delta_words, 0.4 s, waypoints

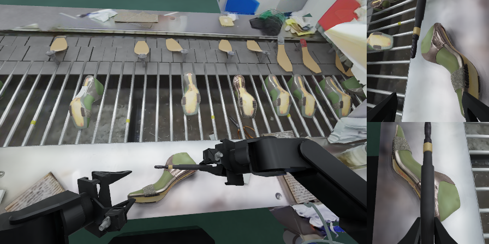R 87 436 102, -66 75 4, -2 -7 100, 13. L -99 416 46, 62 63 47, 16 48 -86, 65. Camera 598, 6 88 48, 100 -7 0

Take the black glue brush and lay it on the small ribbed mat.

R left 53 up 15 near 16 tipaway 2 ccw 3 tipleft 1 close 13 L right 31 up 22 away 6 tipaway 6 cw 7 close 15
